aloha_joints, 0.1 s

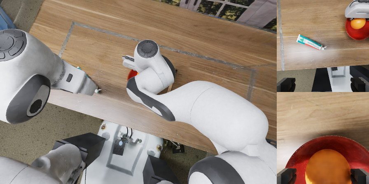R joints -6 39 35 -115 -37 144 99, 520 43 79, 1 1 -100, -2 -100 -1, 73. L joints -1 -38 0 -158 -1 119 46, 328 246 313, -3 -2 -100, -1 -100 2, 78. Camera 291 -10 865, 16 5 -99, 34 -94 0
[-0.013, -0.660, 0.007, -2.758, -0.016, 2.076, 0.796, 1.00, -0.110, 0.673, 0.618, -2.011, -0.644, 2.507, 1.736, 0.94]

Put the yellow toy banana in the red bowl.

[-0.013, -0.660, 0.007, -2.758, -0.016, 2.076, 0.796, 1.00, -0.172, 0.531, 0.655, -2.082, -0.504, 2.456, 1.891, 0.87]
